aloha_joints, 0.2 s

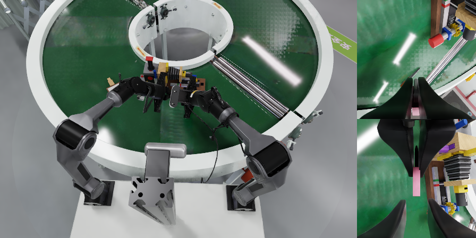R joints 35 92 -71 3 32 -58, 359 -41 178, 55 39 -74, 83 -12 55, 24. L joints -27 102 -79 -35 39 -77, 381 10 156, 35 -59 -72, 84 -14 53, 8. Camera -145 -39 921, 47 1 -88, 4 -100 1
[-0.478, 1.781, -1.379, -0.618, 0.677, -1.344, 0.08, 0.618, 1.608, -1.232, 0.057, 0.565, -1.010, 0.24]

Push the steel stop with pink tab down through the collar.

[-0.479, 1.775, -1.376, -0.605, 0.660, -1.352, 0.00, 0.618, 1.566, -1.224, 0.061, 0.577, -1.007, 0.24]
